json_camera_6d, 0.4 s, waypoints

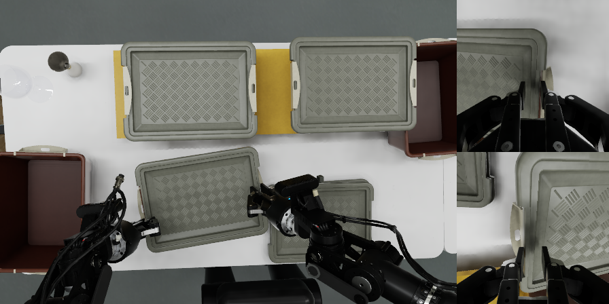R 72 91 903, -38 -29 88, -92 20 -33, 25. L -189 167 886, 22 -7 97, -96 16 23, 24. Camera 1033, 8 5 -100
{"right": {"position": [0.072, 0.091, 0.903], "rotation": [0.083, 0.936, 0.342, -0.920, 0.203, -0.334], "gripper": 0.025}, "left": {"position": [-0.189, 0.167, 0.886], "rotation": [0.172, 0.985, 0.035, -0.959, 0.159, 0.234], "gripper": 0.024}}

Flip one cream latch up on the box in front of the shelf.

{"right": {"position": [0.080, 0.097, 0.885], "rotation": [0.068, 0.937, 0.343, -0.905, 0.203, -0.375], "gripper": 0.025}, "left": {"position": [-0.197, 0.171, 0.871], "rotation": [0.180, 0.983, 0.038, -0.959, 0.167, 0.227], "gripper": 0.025}}
